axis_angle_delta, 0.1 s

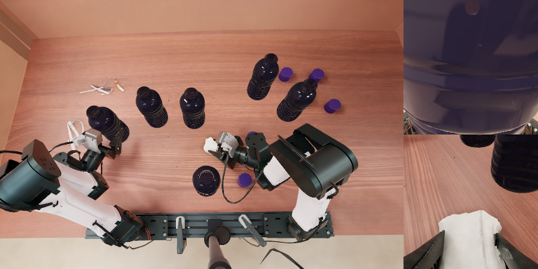R 262 -6 21, 41 80 -44, 89 -46 -1, 44. L 317 346 74, 92 -37 -13, -37 -93 1, 75. Camera 58 28 787, 31 1 -95, -2 -100 -2

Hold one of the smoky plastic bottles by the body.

right position: 0.4 -0.3 -0.1; rotation: 0.34 0.20 -0.92 0.6; gripper: 3.9
left position: 0.0 0.0 0.0; gripper: 6.9
